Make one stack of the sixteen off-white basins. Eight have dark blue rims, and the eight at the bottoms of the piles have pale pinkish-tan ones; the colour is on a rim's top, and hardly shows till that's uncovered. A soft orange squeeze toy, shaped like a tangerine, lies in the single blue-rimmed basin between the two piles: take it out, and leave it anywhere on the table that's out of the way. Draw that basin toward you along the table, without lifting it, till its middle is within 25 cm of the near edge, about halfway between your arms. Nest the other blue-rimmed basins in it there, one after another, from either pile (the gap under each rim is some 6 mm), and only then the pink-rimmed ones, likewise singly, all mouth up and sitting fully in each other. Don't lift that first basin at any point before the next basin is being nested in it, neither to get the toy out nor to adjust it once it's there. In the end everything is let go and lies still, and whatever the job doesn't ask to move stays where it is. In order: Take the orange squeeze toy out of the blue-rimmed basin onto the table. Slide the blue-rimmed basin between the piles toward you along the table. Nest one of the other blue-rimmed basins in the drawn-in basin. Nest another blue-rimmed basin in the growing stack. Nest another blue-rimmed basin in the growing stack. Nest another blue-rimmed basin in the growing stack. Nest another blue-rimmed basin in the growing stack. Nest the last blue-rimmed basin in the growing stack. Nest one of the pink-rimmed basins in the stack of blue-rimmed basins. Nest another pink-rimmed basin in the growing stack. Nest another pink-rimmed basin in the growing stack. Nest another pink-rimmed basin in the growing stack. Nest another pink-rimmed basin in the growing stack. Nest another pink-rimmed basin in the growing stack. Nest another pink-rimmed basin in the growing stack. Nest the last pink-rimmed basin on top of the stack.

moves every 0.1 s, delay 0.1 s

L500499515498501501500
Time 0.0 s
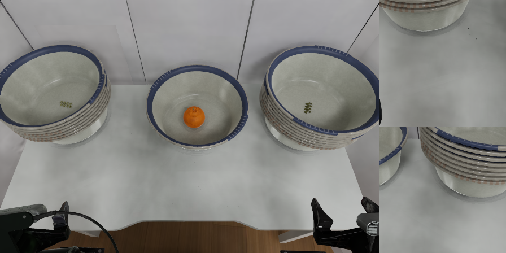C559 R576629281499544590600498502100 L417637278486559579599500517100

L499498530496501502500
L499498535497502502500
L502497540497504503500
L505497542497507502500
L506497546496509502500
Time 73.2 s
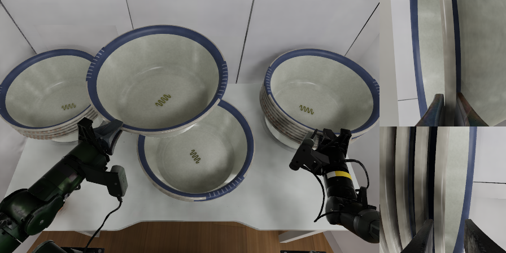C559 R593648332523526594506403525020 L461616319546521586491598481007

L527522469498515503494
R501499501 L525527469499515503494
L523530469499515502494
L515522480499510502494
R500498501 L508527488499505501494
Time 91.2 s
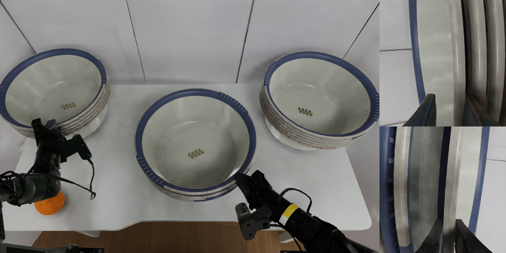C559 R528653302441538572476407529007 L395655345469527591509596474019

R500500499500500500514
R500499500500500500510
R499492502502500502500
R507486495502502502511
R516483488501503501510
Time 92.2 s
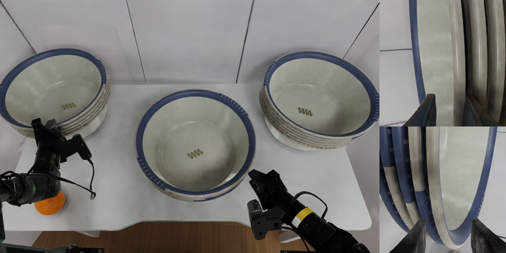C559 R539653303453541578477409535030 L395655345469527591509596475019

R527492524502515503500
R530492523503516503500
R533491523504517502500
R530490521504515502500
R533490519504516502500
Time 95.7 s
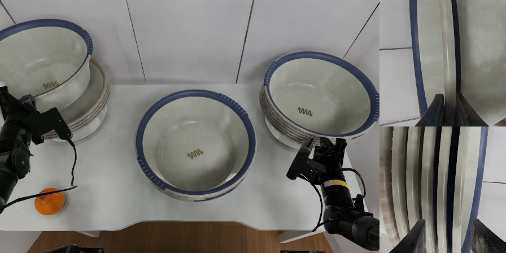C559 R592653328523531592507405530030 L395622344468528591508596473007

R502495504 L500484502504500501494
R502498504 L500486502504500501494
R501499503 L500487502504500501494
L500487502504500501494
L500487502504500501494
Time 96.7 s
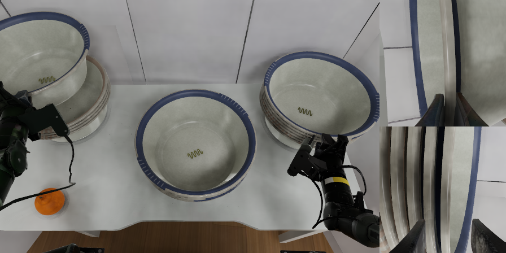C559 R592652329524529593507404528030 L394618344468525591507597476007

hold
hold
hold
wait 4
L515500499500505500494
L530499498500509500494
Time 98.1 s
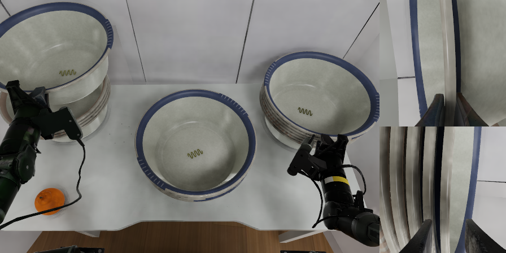C559 R592652330524529593507404528021 L410615344483521596504598479007

R500500502 L529509490496509500494
R500500503 L533508488497511501494
R501500503 L540508485497513500494
R501500502 L529508489497509500494
R501500502 L528509487496510500494
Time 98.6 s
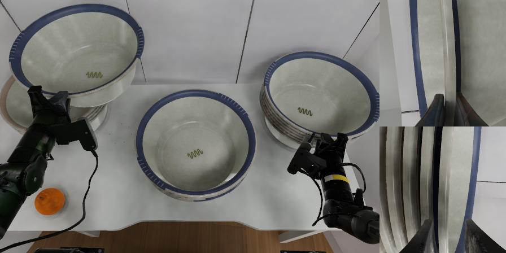C559 R593652331524529593507404528021 L425614340499522598500598478007

R501500502 L532509484496511501494
R501500502 L538509481496514501494
L527509486496510501494
R500500502 L527509484497510501494
R500500502 L530509481497512501494
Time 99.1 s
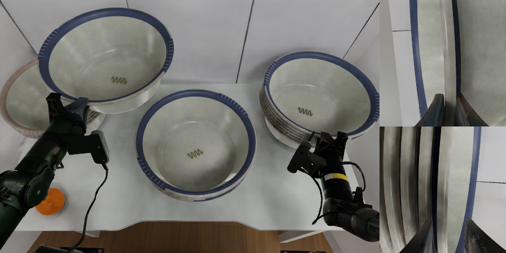C559 R593652331524529593507404528021 L438613334514522596496598478007

R501500502 L536509477497514501494
L525509483496510501494
R500500501 L524510481496510501494
R500500502 L527510478497512501494
L533509474497514501494
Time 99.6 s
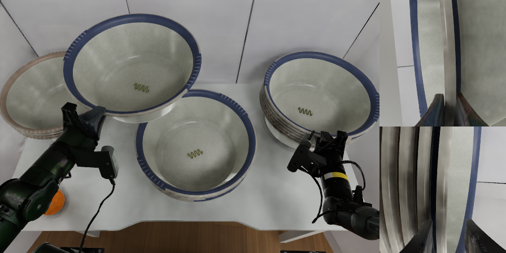C559 R593652332524529593507404528021 L450613327531522593493598479007

R501499502 L533510472497516502494
R501499502 L533510470497516502494
R500499501 L530511471497515502494
R500499501 L527515470497515502494
L526518468497515503494
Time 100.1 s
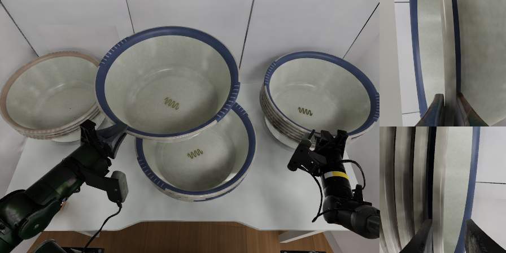C559 R593652333524528593507404528021 L464613315552521583489598481007

R500498501 L524520468498515503494
R500498501 L518532476498511503494
R501498501 L511542483498507503494
R501498501 L508547488499505502494
R500497501 L505547492499503502494
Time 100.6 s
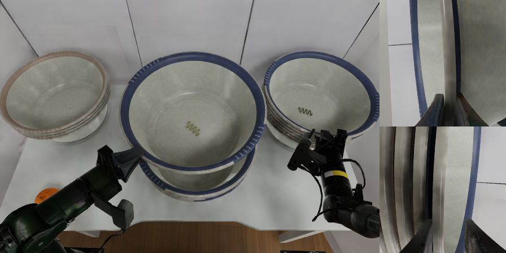C559 R593652333523529593507404528021 L473623305565523572485597483007

R501497502 L503546497
R501497502 L501543500
R500497502 L500539500
R501497503 L500533500498500502494
R501497503 L500527500
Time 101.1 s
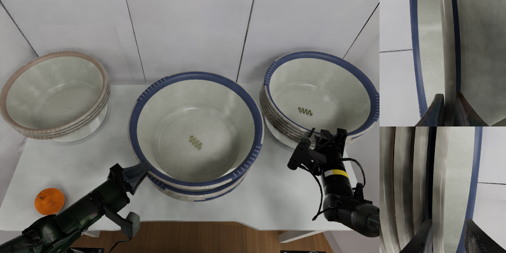C559 R593652333523530593507405529021 L474638303567523571484597483007

R501497503 L500522500
R501497503 L499520499498500502494
R501497503 L499518500497500503494
R501497503 L499518499496500504494
R501497503 L499518499496500504494
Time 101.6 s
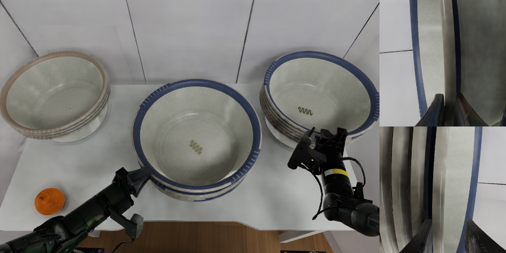C559 R593652334523530593507405529021 L474645303566525570483597482007

R501497503 L498519499496500504494
R501497503 L498519499496500504494
R501498502 L498517498497500503494
L498514498497500503494
L498511498498500503494
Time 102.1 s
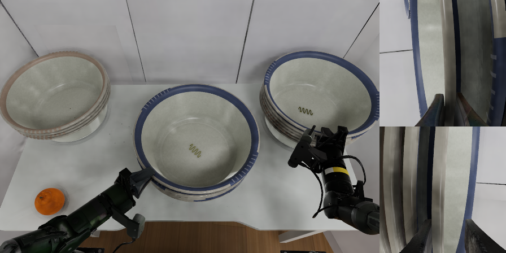C559 R594651335524529593507404528021 L474648303566528570481596479007

L498510499498500503494
L498510499498500503494
L498509498498500502494
L498507498
L498505499
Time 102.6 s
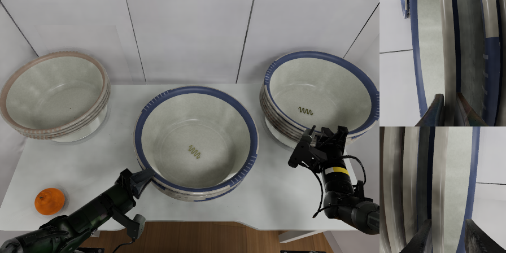C559 R594651335524529593507404528021 L474650303565530570479596479007

L499504499
L499504499
L499503499
L499503499
L499503499
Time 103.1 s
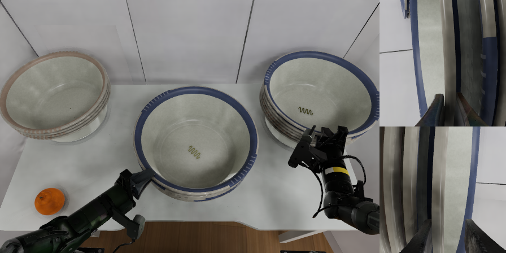C559 R594651335524529593507404528021 L474650303565529570480596479007

L499503499
L499503499
L500503499
L500503499
L499502499
L499502500
L499502500
L500502499
L500502499
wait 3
L499502500499500501514
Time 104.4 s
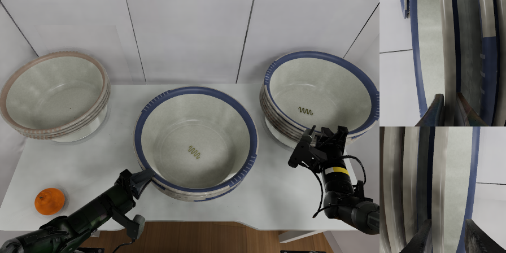C559 R594651335524529593507404528021 L474650303565530570479596479007

L500502500499500500514
L499502499499499500510
L499501498
L489497493499499501510
L480493488498498502510
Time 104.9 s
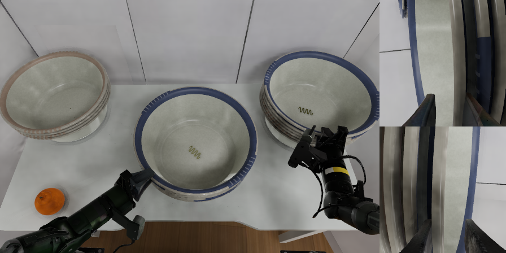C559 R594651335524529593507404528021 L473650303565530570479595478022

L473498501497492502505
L470506517497486503500
L478507519498488502500
L478507521498487502500
L474507525498485501500
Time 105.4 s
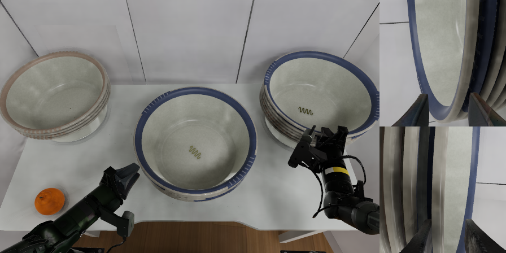C559 R594651335524529593507404528021 L464649306555532577482595474030

L474506525499485501500
L471505525499484500500
L469505525500484500500
L469504524500484500500
L467504522500484500500
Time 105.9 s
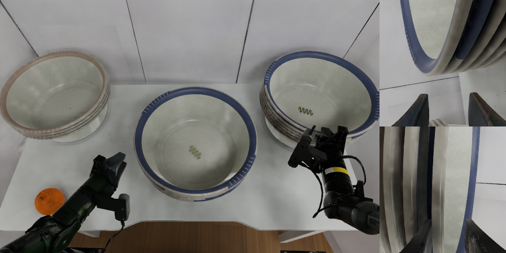C559 R594651335524529593507404528021 L450652316533534588488594468030

L464504521501484500500
L466503519501485500500
L466503518501485499500
L464504516501485500500
L469503514502487499500
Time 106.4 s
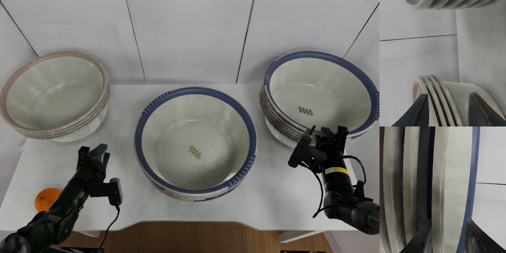C559 R594651335524529593507404528021 L437654323515534593494594467030

L467502513503487499500
L463502512503485499500
L467502509502487500500
R500500500500500500480 L466503507503487500500
R500500500500500500480 L460503506503485500500
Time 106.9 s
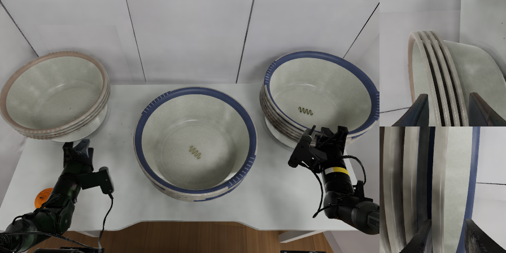C559 R594651335524529593507404528014 L423656328497532595501595468030

R500500500500500500494 L463502505503487500500
R500499500500500500494 L462503502503486500500
R500498500500500500494 L460504501503486500500
L465503501503488500500
R500489499501500500494 L470502509503490500500
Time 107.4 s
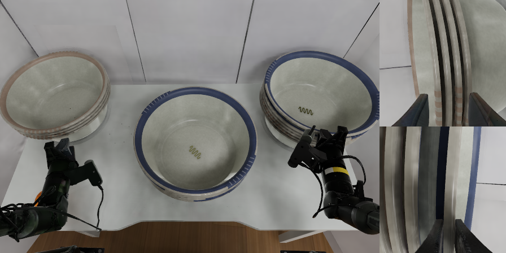C559 R594651335523529593507404528007 L407657329477528593506596473030

R500479499502500499494 L474501518502493500500
R500466499503500499494 L481499520502496500500
R500454499506500498494 L488499517
R500451500507500498494 L495500512
R500447501507500498494 L498500510
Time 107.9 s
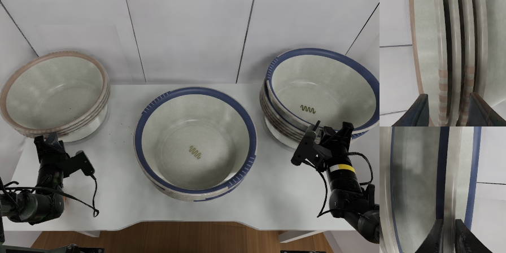C559 R593644334523530592508405529007 L398658334469526591508597475030

R501446501506500498494 L498500509
R501447500505500498494 L498501508
R500459500505500498494 L499503506
R500464500504500499494 L499503504
R500466500504500499494 L500504504
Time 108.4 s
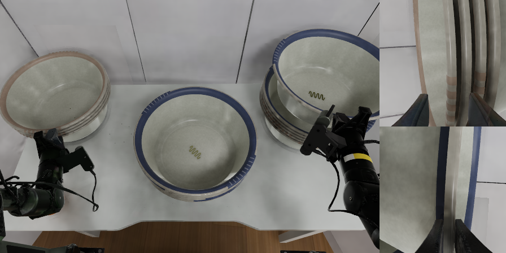C559 R593628334523528593507404527007 L397657338468525592507597477030

R500466500504500499494 L500504504
R500466500505500498494 L500504503
R500469500505500498494 L499503502
R500472500505500498494 L500503502
R500474500505500498494 L500503502
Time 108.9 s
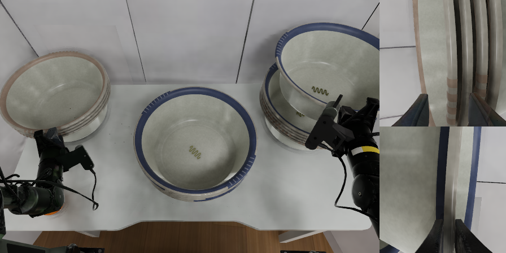C559 R593622335523529593507404528007 L397657338468525592507597477030

R499474499505500498494 L500503502
R499474499506500498494 L500503502
R499476499506500499494 L500503502
R499479500506500499494 L500502502
R499481500506500499494 L499501503
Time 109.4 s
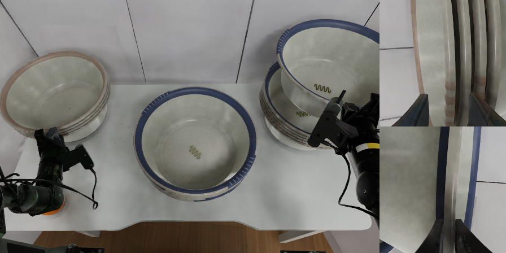C559 R594619335524529593506404528007 L397658339469526592508597476030

R499482500506500499494 L499500503
R499482500506500499494
R500482500506500499494
R500484500505500499494
R500488500504500499494
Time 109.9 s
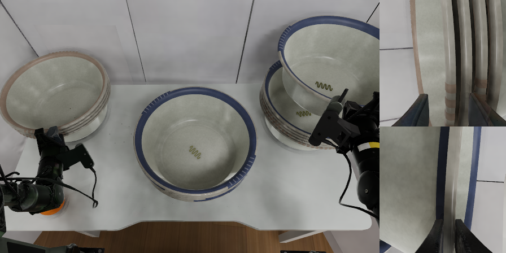C559 R594617335524527593506404527007 L397658340469526591508597475030

R500493500
R500497500
hold
hold
hold
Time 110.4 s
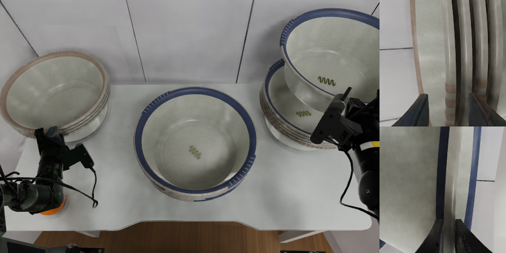C559 R594614335524524594506403524007 L397658340469526591508597475030

hold
R485500499499495500494
R469500497499490500494
R468501497499490500494
R465504494498489500494
R462507492496487500494
R456509490495485500494
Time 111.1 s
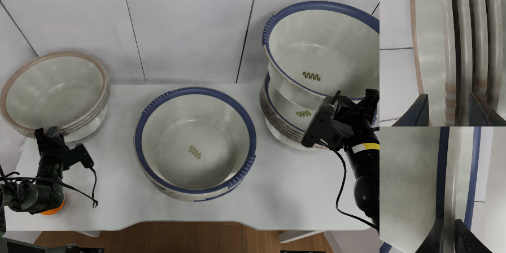C559 R583611334513521597503402521007 L397658340469526591508597475030

R470510492495490500494
R471510490496490500494
R467510487496488499494
R460510485496485499494
R458510483495484499494
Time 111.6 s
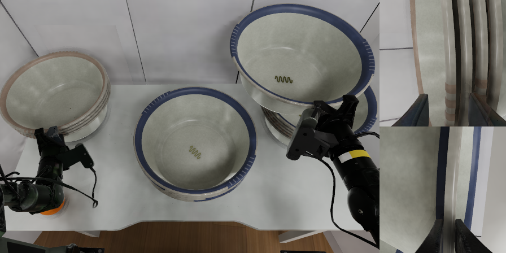C559 R568611330495522597499402522007 L397658340469526591508597475030

R459510481495484499494
R462510480496485499494
R462510478496485499494
R462510477496484499494
R465510478496485498494
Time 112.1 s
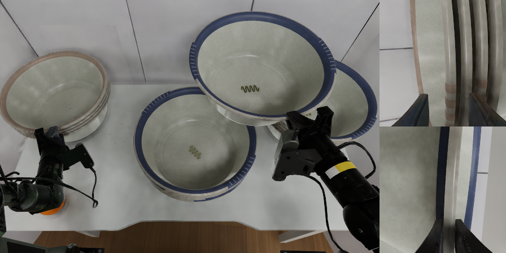C559 R551610322474523594494403522007 L397658340469526591508597475030

R466510476496485498494
R467511474497484498494
R470512475497485498494
R471517474497485498494
R472521472497484497494
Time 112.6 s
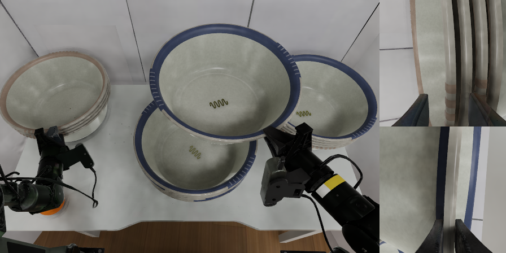C559 R537610311453523585489403520007 L397658340469526591508597475030

R474523473497485497494
R481532480497489498494
R488541487498493498494
R493546491499495499494
R496547495499497499494
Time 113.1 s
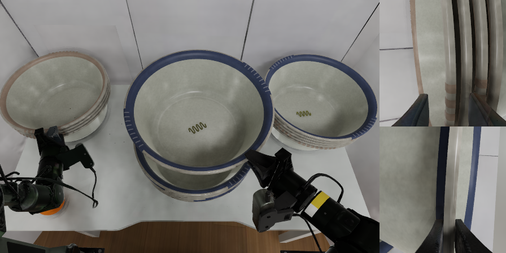C559 R529621302440525576484403520007 L397658340469526591508597475030

R498546498
R498541500
R498537500
R498533500498499498494
R498529499498499497494
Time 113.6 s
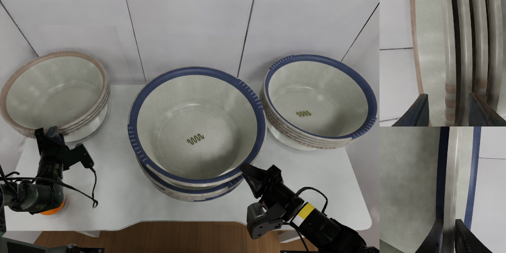C559 R528635301439523576486403518007 L397658340469526591508597475030

R499523499498499497494
R499520499498499497494
R499520500497499497494
R499520499496499497494
R500519499496499497494
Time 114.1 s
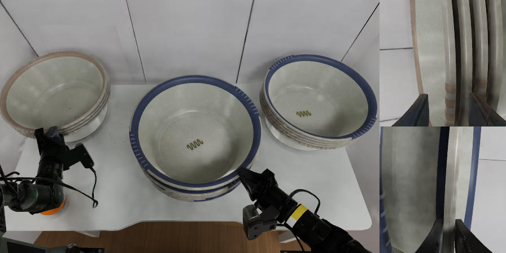C559 R528642301439526575484403520007 L397658340469526591508597475030

R500518499496500496494
R501519499496500496494
R501518499496500496494
R501515499497500497494
R501513499497500498494
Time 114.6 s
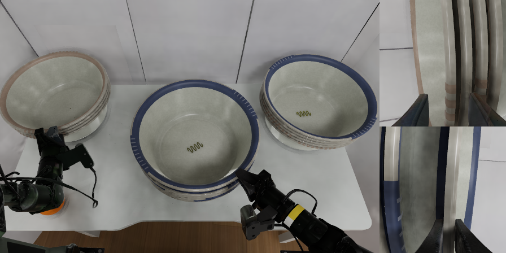C559 R528645302439528574482404521007 L397658340469526591508597475030

R501511499498500498494
R501511498497500498494
R501511498497500497494
R502511498497500497494
R502510498497500497494
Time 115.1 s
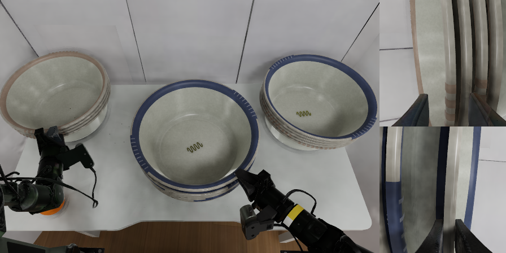C559 R528646302439528574482404522007 L397658340469526591508597475030

R501509499498500498494
R500506499
R500503499
hold
hold
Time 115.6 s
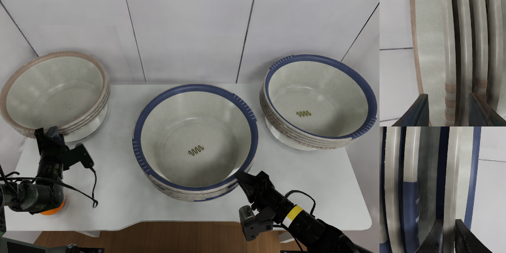C559 R528648301440531574480405523007 L397658340469526591508597475030

R500500500500500500514
R500500500500500500514
R501501499499500500510
R502504498
R511501491497501498510
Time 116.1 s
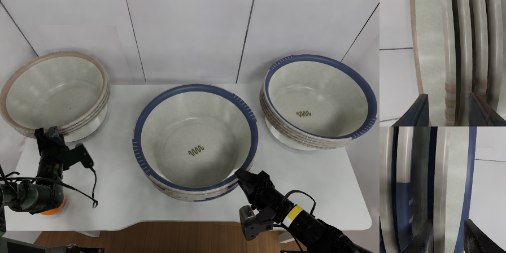C559 R528647302440529574481404522020 L397658340469526591508597475030

R520498485497502497510
R529505497495509496505
R534513513494515496500
R526514515494513496500
R527515518494514496500
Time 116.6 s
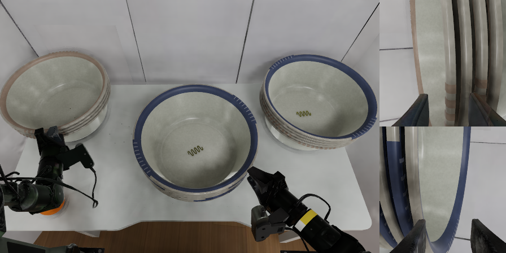C559 R536643302447528580484404523030 L397658340469526591508597475030

R531518521493516496500
R530518520493515496500
R532515519494516497500
R536514519495517498500
R533513516495515498500
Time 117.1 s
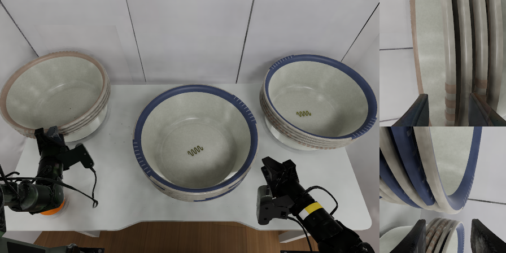C559 R548647310465533588487406530030 L397658340469526591508597475030

R536513515495516499500
R539514513495517499500
R531512510495513499500
R533512507496513499500
R537513507496515499500
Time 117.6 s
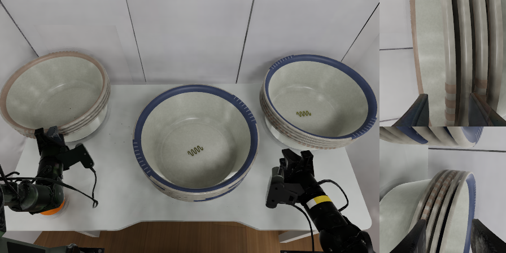C559 R562649316487535593495406535030 L397658340469526591508597475030

R531512505496513499500
R533513502496513500500
R539514500496516500500
R534514498496513501500
R534515496495513500500
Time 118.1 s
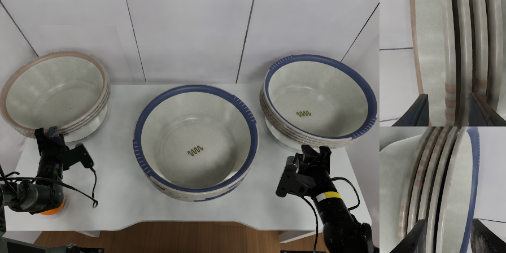C559 R576650320506534594502406534030 L397658340469526591508597475030

R536517495495514501500
R530517494495512500500
R523515502499509500500
R517514508502506499500
R513512508502504499500
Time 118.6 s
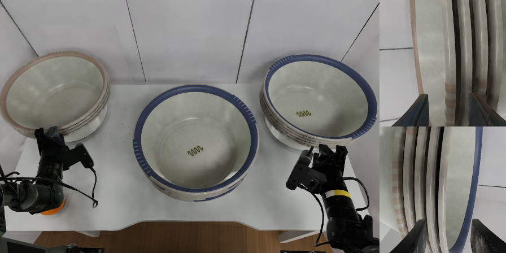C559 R588651321520533592507405532030 L397658340469526591508597475030

R509510508
R505510507
R503511506496500501500
R503509506496500501500
R503508506496500501500
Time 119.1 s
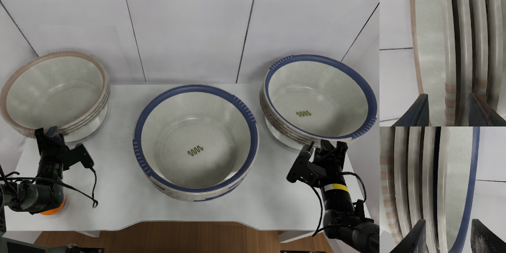C559 R591653325523530593507405529030 L397658340469526591508597475030

R502509506496500501500
R501509506496500501500
R501510505496500501500
R501509504497500501500
R501509503497500501500
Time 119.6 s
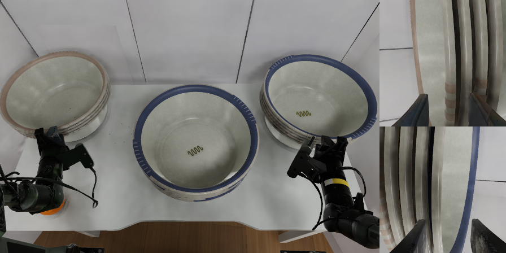C559 R592653328523530592507405529030 L397658340469526591508597475030

R500509502496500501500
R500509500496500501500
R500509499496500501500
R500511498496500501500
R500511498495500501500
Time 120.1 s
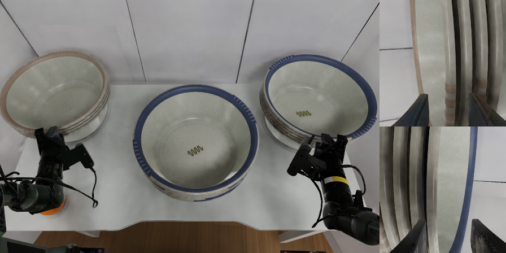C559 R592653330523529593507404528030 L397658340469526591508597475030

R500509498496500501500
R500506498
R500504499
R499502500
R500501500
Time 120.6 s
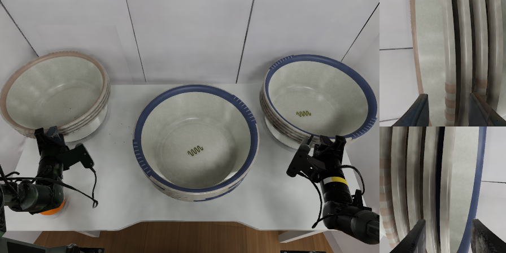C559 R592655329523532592508405532030 L397658340469526591508597475030

hold
hold
hold
R500500501500500500491
R500500502500500500491
R501500503500500500495
